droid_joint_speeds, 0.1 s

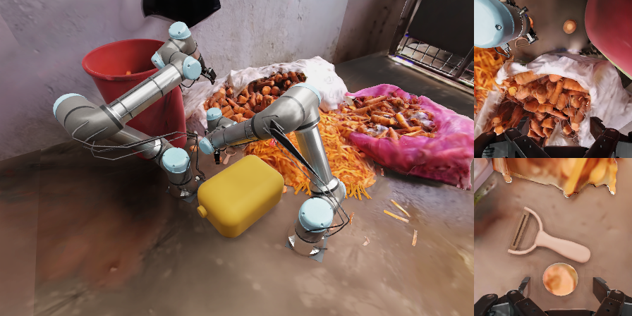R joints -11 -120 -99 -51 90 -41, 250 257 16, 0 0 -100, -87 -50 0, 88. L joints 72 -125 112 -103 -83 -15, 377 373 405, 46 -2 -89, 2 100 -1, 87. Camera -554 -269 980, 63 32 -71, 45 -89 0

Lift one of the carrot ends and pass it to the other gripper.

[0.00, -0.01, 0.00, 0.01, 0.00, 0.00, 0.00, 0.00, 0.00, 0.00, 0.00, 0.00, 0.00, 0.00]
